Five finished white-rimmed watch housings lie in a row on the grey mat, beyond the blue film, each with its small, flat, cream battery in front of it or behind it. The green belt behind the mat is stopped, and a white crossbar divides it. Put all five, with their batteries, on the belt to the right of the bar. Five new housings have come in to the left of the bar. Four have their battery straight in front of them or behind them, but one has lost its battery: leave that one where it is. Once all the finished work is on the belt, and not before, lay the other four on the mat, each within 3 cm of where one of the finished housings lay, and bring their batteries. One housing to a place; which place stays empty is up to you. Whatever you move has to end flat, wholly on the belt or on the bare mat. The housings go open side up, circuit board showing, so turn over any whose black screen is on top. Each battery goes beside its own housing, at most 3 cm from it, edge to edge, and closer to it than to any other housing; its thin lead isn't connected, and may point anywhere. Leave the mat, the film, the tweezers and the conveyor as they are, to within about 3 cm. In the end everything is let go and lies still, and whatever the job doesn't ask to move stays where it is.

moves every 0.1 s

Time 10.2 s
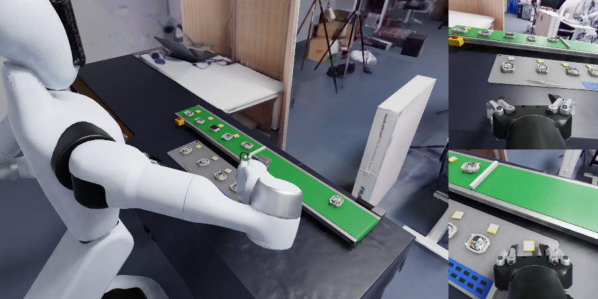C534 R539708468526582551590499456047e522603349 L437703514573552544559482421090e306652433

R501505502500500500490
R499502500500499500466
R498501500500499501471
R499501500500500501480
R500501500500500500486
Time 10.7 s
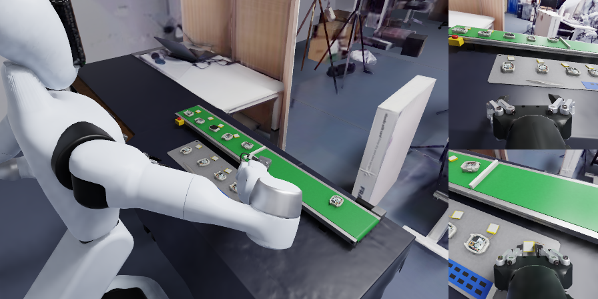C534 R538708469525582552590500456026e522604350 L437703514573552544559482421090e306652433

R500500500500500500486
R500500500500500500486
R500491500
R500481500
R500474501
R499472503
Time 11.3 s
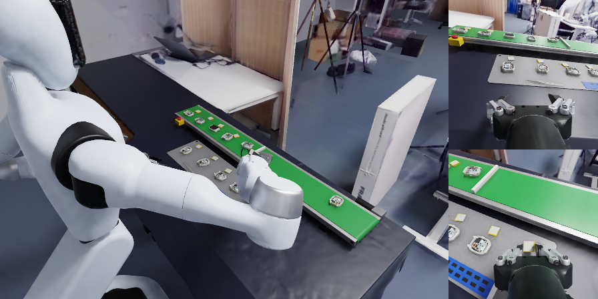C534 R539702468525582551590500456026e522601348 L437703514573552544559482421090e306652433

R499482503
R499492503
R499498502
R499498502
R499498501
R499498501
R499498501
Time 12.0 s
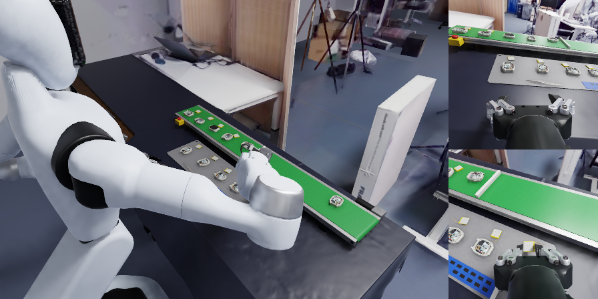C534 R538699468525582551590500456026e521600347 L437703514573552544559482421090e306652433

hold
hold
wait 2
R503490499
R505480498
R524470491501503500490
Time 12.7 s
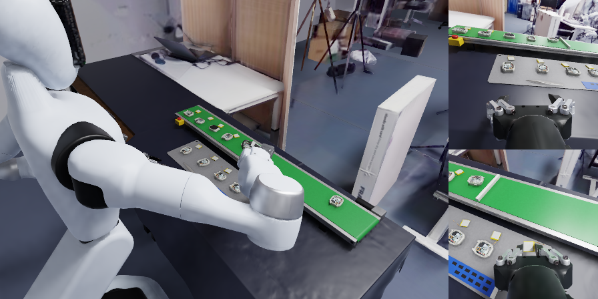C534 R540694467525582551590500456026e521598345 L437703514573552544559482421090e306652433

R538468483501506500490
R555477476500508499490
R559487474500508499490
R564496471500509500490
R565499470500509500490
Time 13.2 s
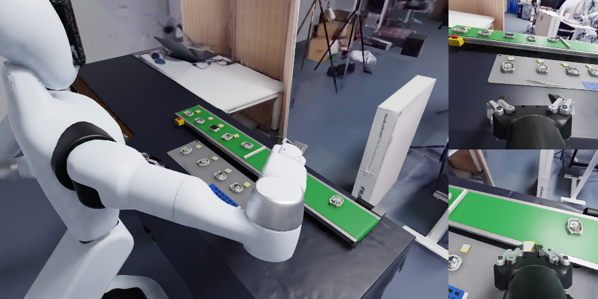C534 R567686456531582548583500445026e519595338 L437703514573552544559482421090e306652433

R565504470500509499490
R564508469500509499490
R549518475499507500490e504499509
R535524481499506500490e505500513
R516522490
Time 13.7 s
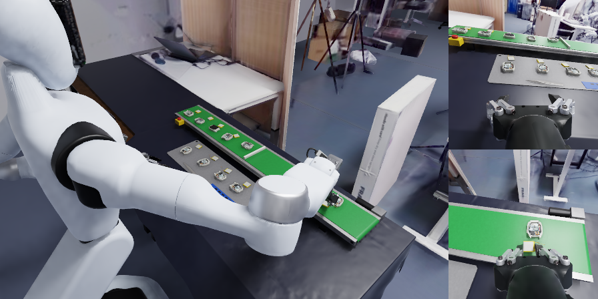C534 R591691445538581544576500435026e520595340 L437703514573552544559482421090e306652433

R506518495
R499513499499500501519
R499507499499499501519
R500503499500500500515
R501503498e501495503
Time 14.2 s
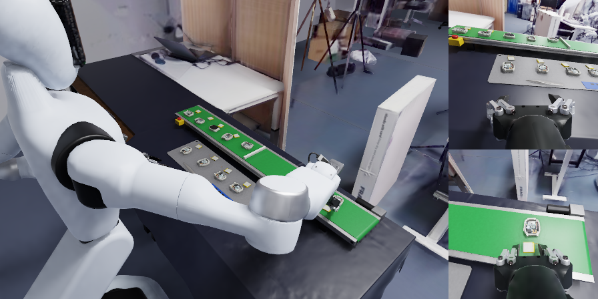C534 R592695445538582544576500435043e520596342 L437703514573552544559482421090e306652433

R499503498e501495503
R499502499
hold
hold
hold
hold
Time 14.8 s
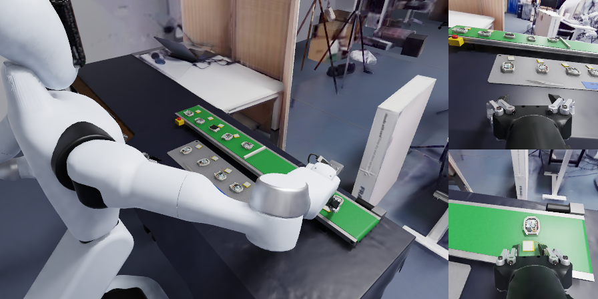C534 R592695444538582543576500435043e520594342 L437703514573552544559482421090e306652433

hold
hold
R497489502
R495479503
R473481513500501500500
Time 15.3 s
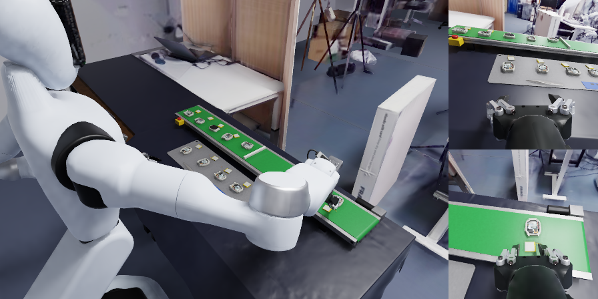C534 R590691445538582542575499434043e520593341 L437703514573552544559482421090e306652433

R451489522500503500500
R431501532501502501527
R430505532501502500527
R429511530500502501518
R429512531500502501500
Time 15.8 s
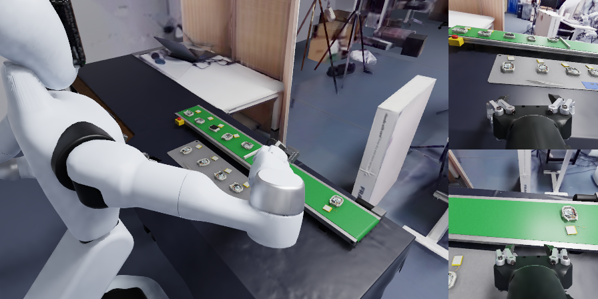C534 R559692458542582540570499428069e521595345 L437703514573552544559482421090e306652433

R431513529500502501500
R430513529500502501500e506525530
R431513529500502500500e505530535
R430513530500502501500
R433512528500502501500
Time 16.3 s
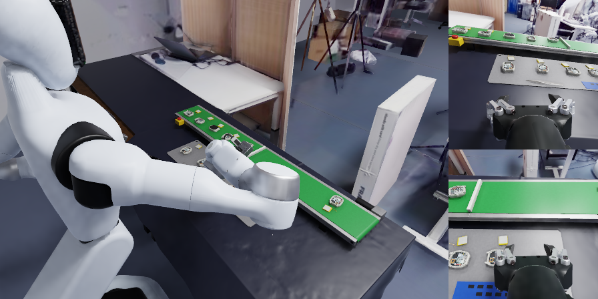C534 R526698472544581537565499424069e523605363 L437703514573552544559482421090e306652433

R436511527500503501500
R451510520e494527537
R465507515e494523525
R485503505
R495500502
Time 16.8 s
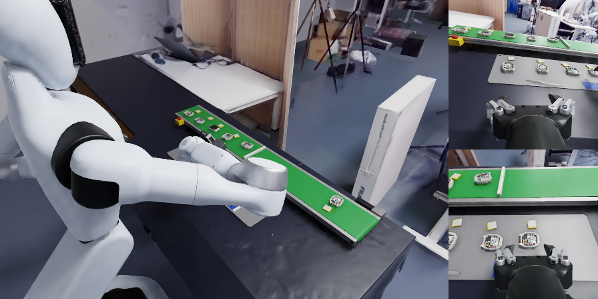C534 R507702480544582536564500423069e522614379 L437703514573552544559482421090e306652433

hold
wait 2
R507507504
R512514508
R514516509500501500500
R512515507
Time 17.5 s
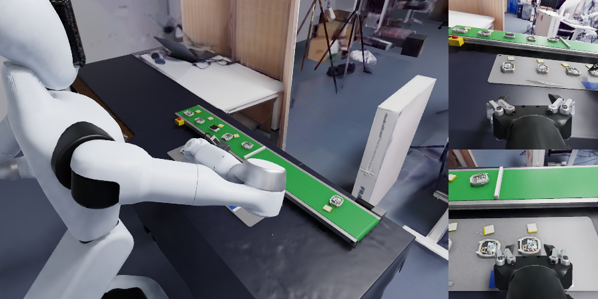C534 R511706483544582537563500423069e521616380 L437703514573552544559482421090e306652433

R507511503500501500490
R503506500499500500490
R500503500499500500466
R500502500500500500471
R500501499500500500481
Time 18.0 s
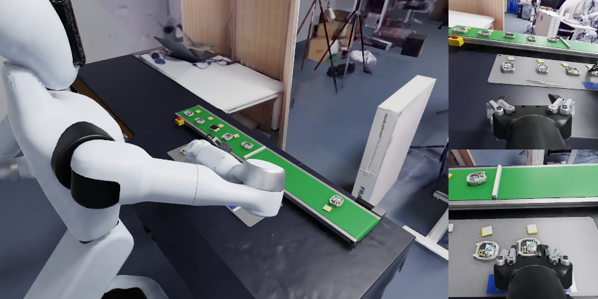C534 R513707484545582536563500422048e521617381 L437703514573552544559482421090e306652433

R500502499500500500486
R500502499500500500486
R500501499500500500486
R500491499
R500482499
R500474502
R501472503
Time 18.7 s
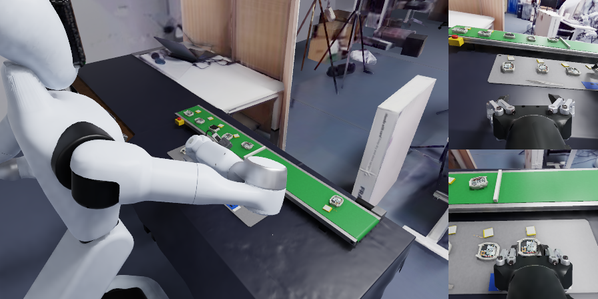C534 R512702483544582536563500422048e521614380 L437703514573552544559482421090e306652433

R501482502
R501492502
R500498501
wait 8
R503489499
R507478498
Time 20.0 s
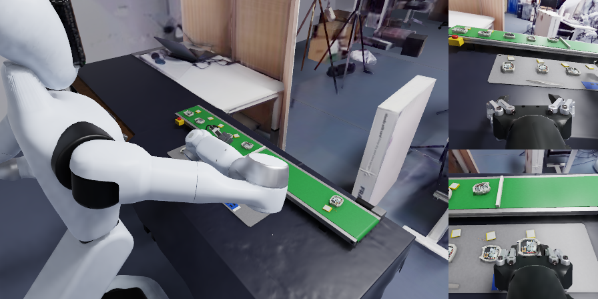C534 R513696483544582536563500422048e522611378 L437703514573552544559482421090e306652433

R530471495
R549470491
R566478488
R570486488
R573495485e498500470
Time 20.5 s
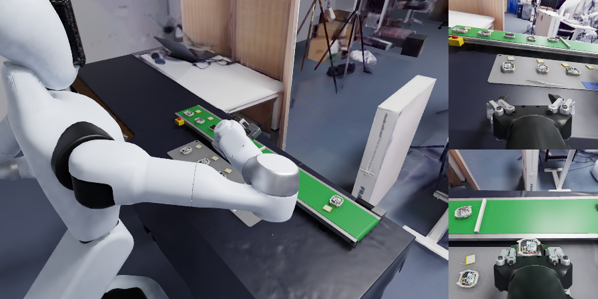C534 R539686479544582537564500423048e524603365 L437703514573552544559482421090e306652433

R574497485e498504476
R573502484
R573502483
R574505483
R574507482
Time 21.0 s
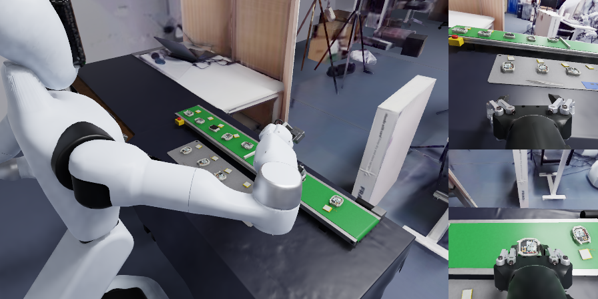C534 R574686473544582538564501423048e523603359 L437703514573552544559482421090e306652433

R561516483499501499490
R547521487
R523524492
R509521493
R501513497500501501519e501495505
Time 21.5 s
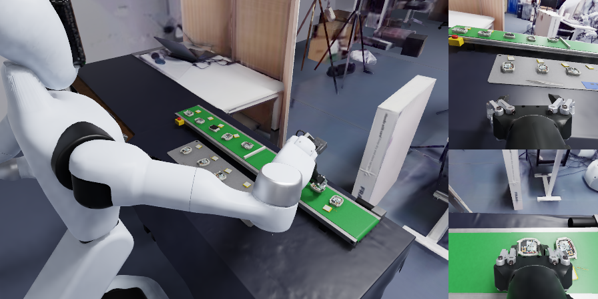C534 R589694470544582537564500423049e523605361 L437703514573552544559482421090e306652433

R500507498500500501519e501491504
R502501498499500499515
R502501498
R500503499
R500502499
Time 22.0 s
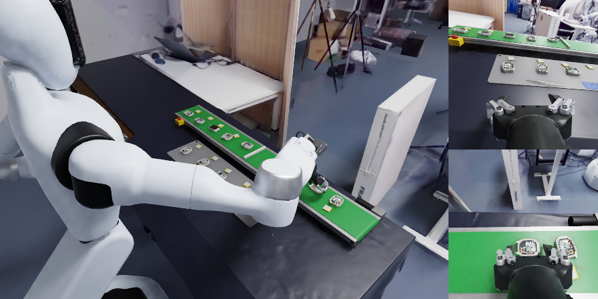C534 R589695469545582536563500423065e524603362 L437703514573552544559482421090e306652433

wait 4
R497489500
R495478501
R470475508500498500500
R446478515501497500500
R428488521501495501481
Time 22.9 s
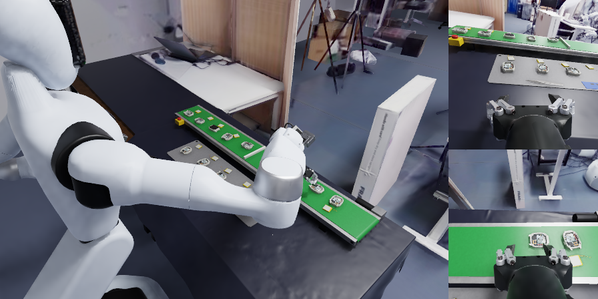C534 R575687472544582537564499423063e524600360 L437703514573552544559482421090e306652433

R426492520501495500481
R426496519500495500486
R424499519500494501500
R424505520500494501500
R426510518500495500500
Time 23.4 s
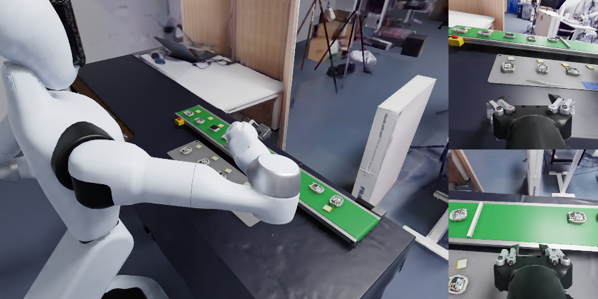C534 R540687481542582540569500428047e524603364 L437703514573552544559482421090e306652433

R432523516500496500500e498528523
R439535512500496501500e495535523
R461537506
R482531503
R497519500
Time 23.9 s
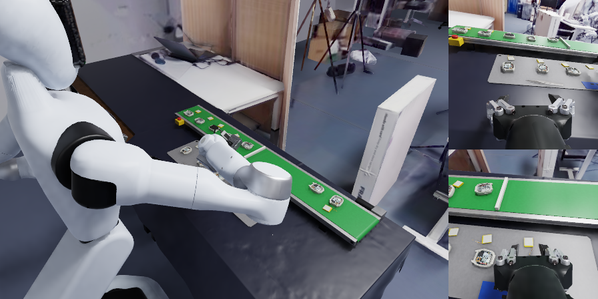C534 R519701485540582542572500431047e522614373 L437703514573552544559482421090e306652433

R499508498
hold
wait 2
R505506506
R510514511
R512516510499499500500
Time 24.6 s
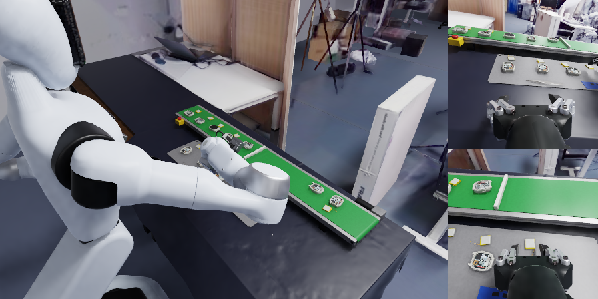C534 R521705488539582542573501431047e522615375 L437703514573552544559482421090e306652433

R511516507
R507509504500500499489
R502506500500500500489
R500503499500500500466
R501502499499500500472
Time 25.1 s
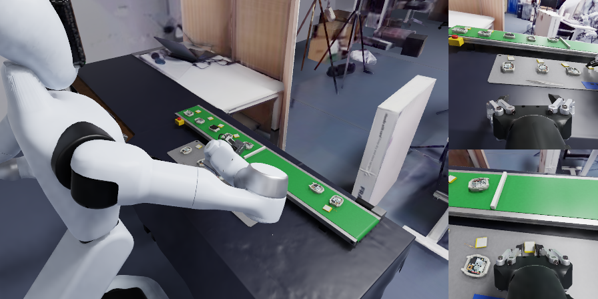C534 R523708490539582543573500432026e521617376 L437703514573552544559482421090e306652433

R501501499499500500482
R500501499499500500487
R500501499500500500487
R500501499500500500487
R500492499
R500482499
R501474500
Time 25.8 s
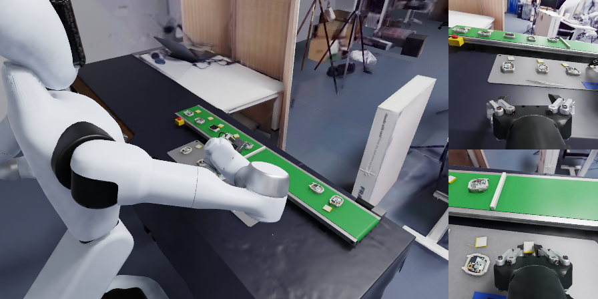C534 R523705489539582541573500432024e522615375 L437703514573552544559482421090e306652433

R500471503e501496494
R500482502e500501496
R499493502
hold
hold
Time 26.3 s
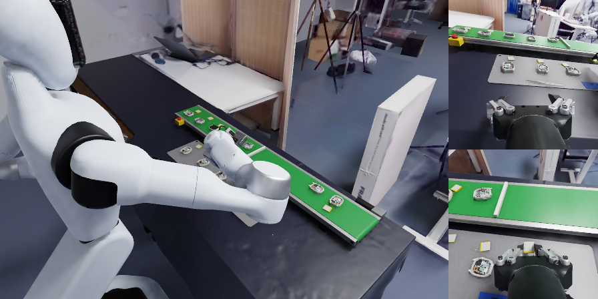C534 R523699489539582542573500432024e522614373 L437703514573552544559482421090e306652433

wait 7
R502489499
R505478498
R526469490500502500490
R543467481500503500490
R558475473501504499490e500490462
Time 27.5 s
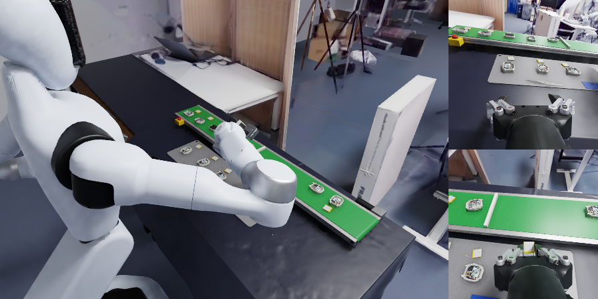C534 R535688483539582541572500431024e523608366 L437703514573552544559482421090e306652433

R562485472501504499490e498495464
R563497468500504500490
R564499468500504500490
R566502468500505500490
R565506468500505499490
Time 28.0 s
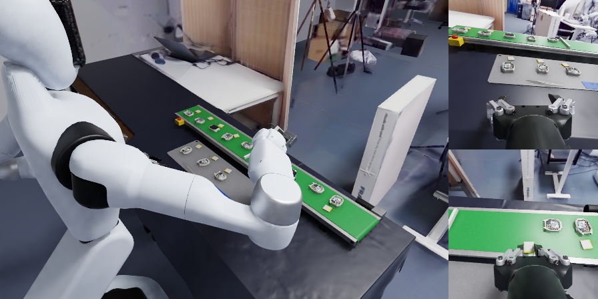C534 R565687469542582540569500427024e522606352 L437703514573552544559482421090e306652433

R553514473500504499490
R540521478500503500490
R519523488
R508519493
R500511499499500500519e502495505
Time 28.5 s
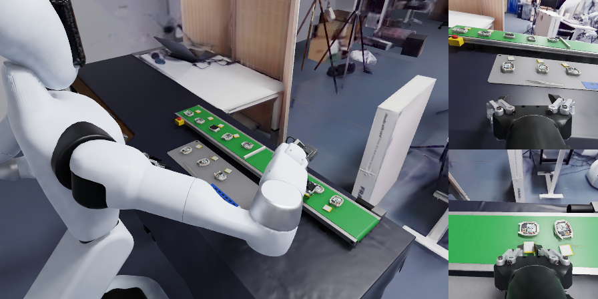C534 R579695462543582538566500425025e521607349 L437703514573552544559482421090e306652433

R499506500499500500519e502491505
R501500501500500500515
hold
hold
hold
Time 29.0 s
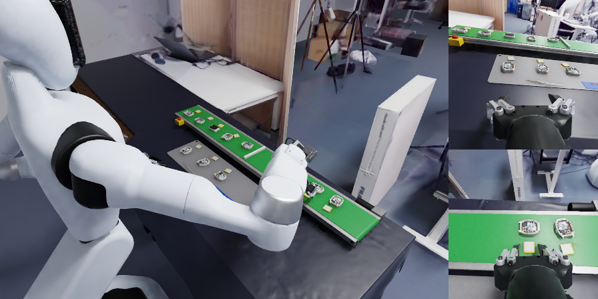C534 R579695462543582538566500425041e522605350 L437703514573552544559482421090e306652433

hold
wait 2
R499490501
R498481501
R477481510
R456486519500502500500
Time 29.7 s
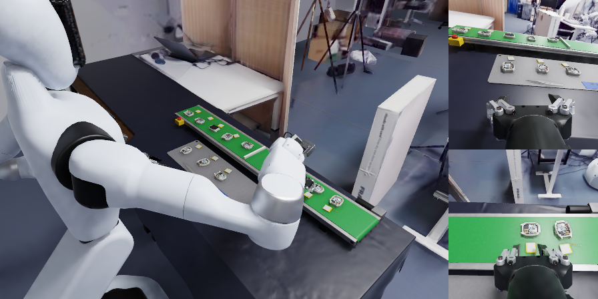C534 R574690463544582536564499423041e522604351 L437703514573552544559482421090e306652433

R438497528500500500528
R436502530501500500528
R434510527500500501520
R436510526500500501505
R436510527500501501500
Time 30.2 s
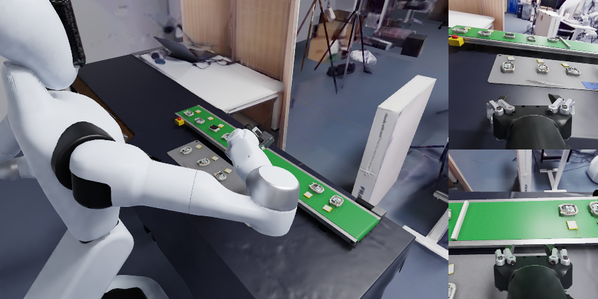C534 R544692477545582535562500421069e523609363 L437703514573552544559482421090e306652433

R437511526e497528534
R437511526500500500500e494531536
R437512525501501501500
R437510526501501501500
R438510525500501500500
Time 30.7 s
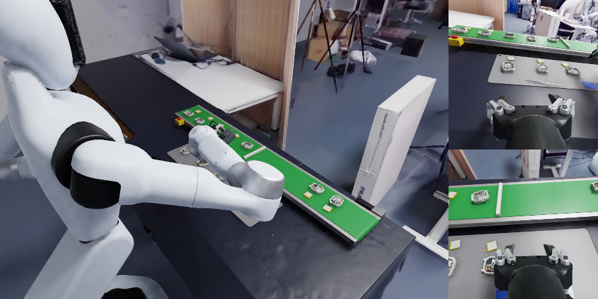C534 R513697490547581535559500420069e519621383 L437703514573552544559482421090e306652433

R440511524499501500500
R444512522
R460509516500501500500
R473507510
R489505503e496496514
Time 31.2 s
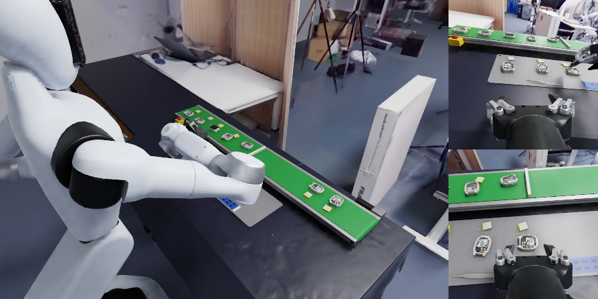C534 R491701498547582534558500419069e512627401 L437703514573552544559482421090e306652433

R496503500e500493507
R503499500
R501500500
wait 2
R506507504
R512514508
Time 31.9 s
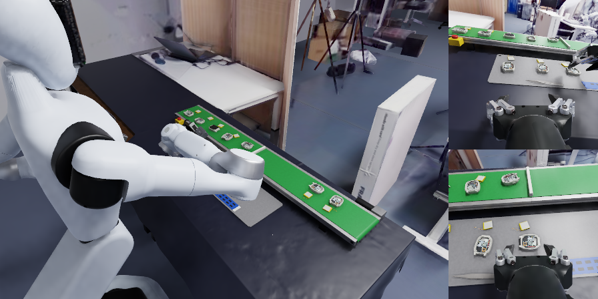C534 R492703500547581534559500419069e512626402 L437703514573552544559482421090e306652433

R514517507499501500500
R512515506e499496506
R506509503500501500491e501492506
R504503501500501499491
R500501501500500500466
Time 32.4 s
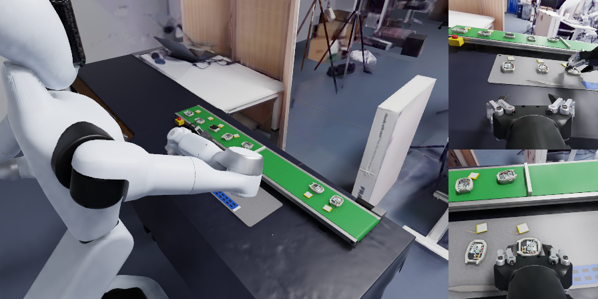C534 R496708502547582533557500418057e511625404 L437703514573552544559482421090e306652433

R500500500500500500471
R500500500500500500481
R500500500500500500486
R500500499500500500486
R500500499500500500486
R500490500
R500481500
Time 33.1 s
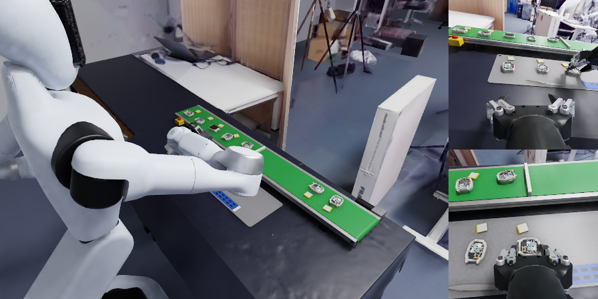C534 R496706501547582533557500418048e512624404 L437703514573552544559482421090e306652433

R500474501
R500474501e506478503
R499484502e504483504
R501493502
hold
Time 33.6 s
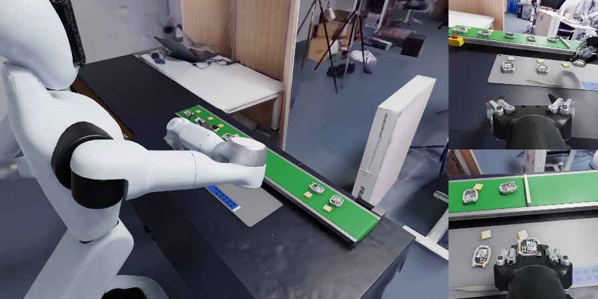C534 R496698502547582533557500418048e514617404 L437703514573552544559482421090e306652433

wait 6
R503489499
R508478498
R532469495
R551468491e518470470
R567476488e517473463
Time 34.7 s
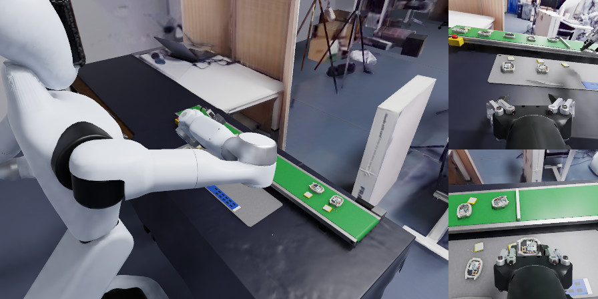C534 R510688499546582533558500419048e519610396 L437703514573552544559482421090e306652433

R570485487
R573495484
R574496485
R575498484
R576499483e502504474
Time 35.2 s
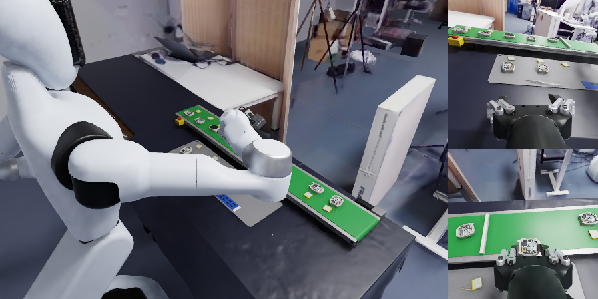C534 R545685492546582534559500419048e523604379 L437703514573552544559482421090e306652433

R576503482e501508479
R573507484
R561514486
R550519487
R526522491
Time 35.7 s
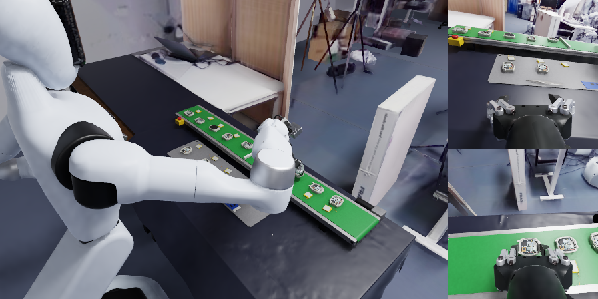C534 R574691487547582534558500419048e523606374 L437703514573552544559482421090e306652433

R511519494
R501511500499500500519
R501505499499500500519
R502501499500500500515
hold
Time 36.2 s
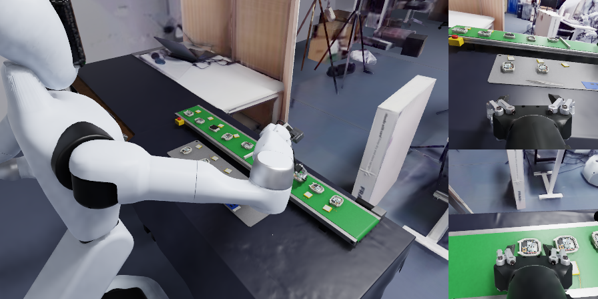C534 R575695486547582533558500419065e523608375 L437703514573552544559482421090e306652433

R502501498
R501501498
hold
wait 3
R499490501
R497479501
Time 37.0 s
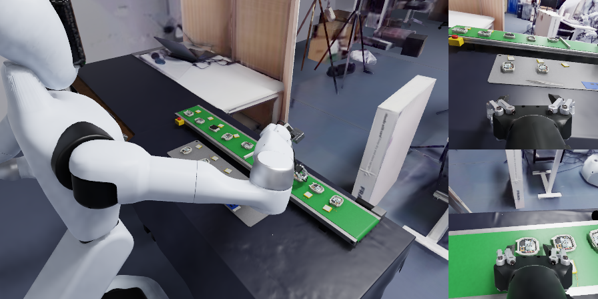C534 R575694485547582532558499418065e523608375 L437703514573552544559482421090e306652433

R474474510501496500500
R453477517501493500500
R435486523501491501483
R432490523501491500483
R430494523501491500487
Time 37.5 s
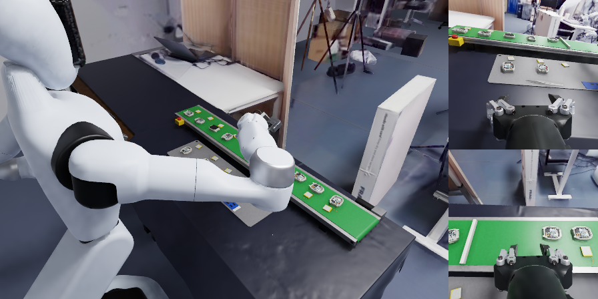C534 R551686492544582537566499425050e523606375 L437703514573552544559482421090e306652433

R429497522500491501500
R430501521500491501500
R430502521501490500500e495519519
R431507520500490500500e493525521
R431512520500491501500
